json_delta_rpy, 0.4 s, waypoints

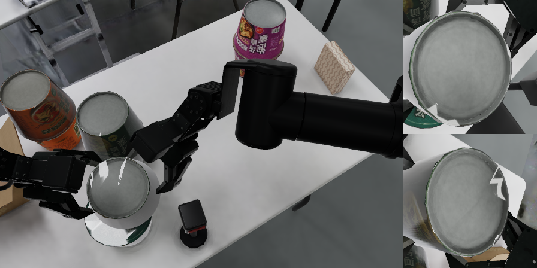R 489 79 170, -3 67 -74, 94 27 20, 80. L 504 174 177, -12 -48 -87, -80 56 -20, 79. Camera 234 87 781, 41 -21 -89, -46 -89 0

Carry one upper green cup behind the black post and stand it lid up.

{"right": {"position": {"x": 13.4, "y": -47.3, "z": 24.6}, "rotation": {"roll": 0.0, "pitch": -26.1, "yaw": 2.3}, "grip": 0.69}, "left": {"position": {"x": 10.6, "y": -68.7, "z": 18.8}, "rotation": {"roll": -12.3, "pitch": -22.5, "yaw": -4.0}, "grip": 0.70}}
